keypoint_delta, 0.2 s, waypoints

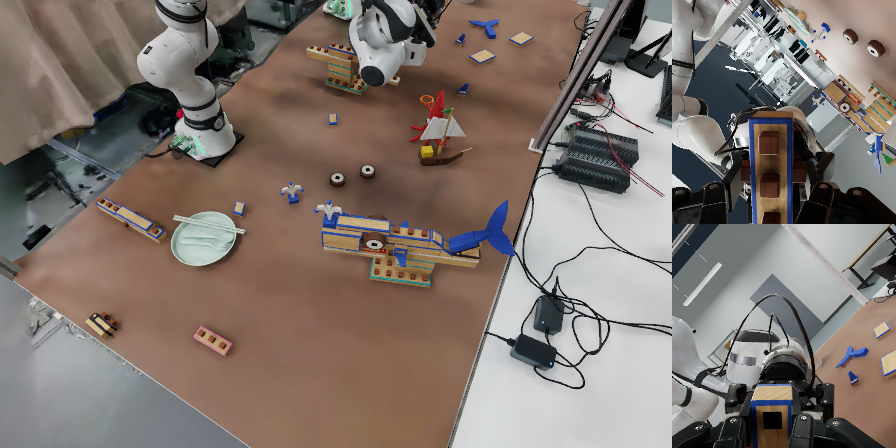R 257 586 1199, 48 0 88, 62 71 -34, 32. L 242 608 1216, -50 -4 -87, 60 71 -37, 54. Camera 901, -1 82 57, 100 1 0

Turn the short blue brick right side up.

R501499500488492507509513496 L499502500478472515526528485
